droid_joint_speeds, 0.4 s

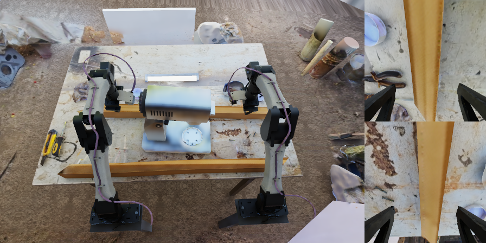R joints 0 136 128 -82 1 -86, 463 -308 113, 1 -1 -100, 100 -7 1, 76. L joints 3 137 131 -74 1 96, 502 332 116, 15 -1 -99, -99 6 -15, 75. Camera -102 41 976, 49 -3 -87, -4 -100 1

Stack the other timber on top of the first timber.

[0.00, 0.13, 0.19, -0.06, 0.00, 0.00, 0.15, -0.01, 0.13, 0.19, -0.05, 0.00, 0.00, 0.16]
